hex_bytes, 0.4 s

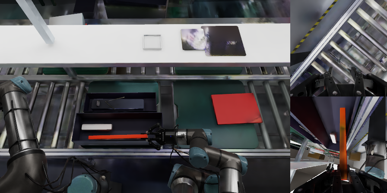R -25 929 242, -95 29 9, -2 24 -97, 17. L -678 886 360, 0 100 0, -64 0 77, 54. Camera 1153, -2 89 45, 100 2 0

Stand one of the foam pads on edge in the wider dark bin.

89D827832800800800F3F800800800800800800616
